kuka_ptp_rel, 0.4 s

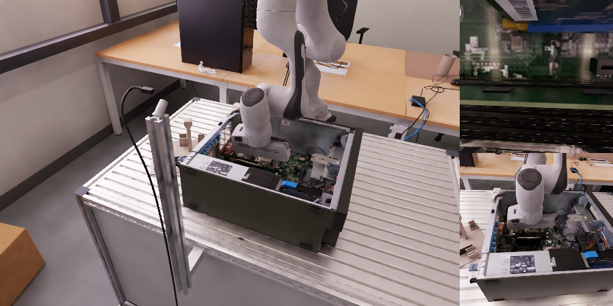R joints 7 21 11 -151 -3 158 38, 339 124 42, -24 -3 -97, 45 -89 -8, 65. Camera 958 737 702, -49 -64 -59, -79 61 0

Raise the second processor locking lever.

PTP_REL {A1 0.54, A2 0.10, A3 0.43, A4 -0.12, A5 0.17, A6 0.25, A7 0.78}
GRIP(65.9)
